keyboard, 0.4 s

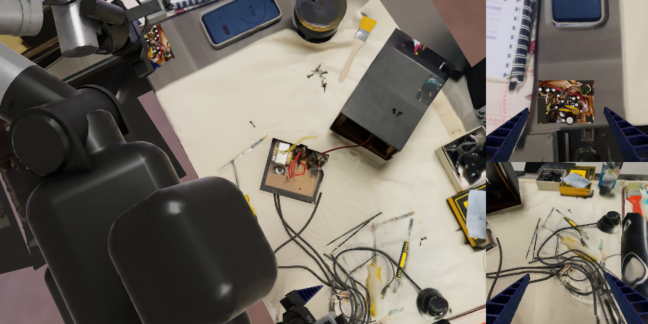R 179 1312 -67, 63 59 50, 61 2 -80, 103. L -204 1377 489, 38 91 17, 42 0 -91, 103. Camera 1410, 0 99 17, 100 0 0

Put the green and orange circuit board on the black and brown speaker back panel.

L> f13
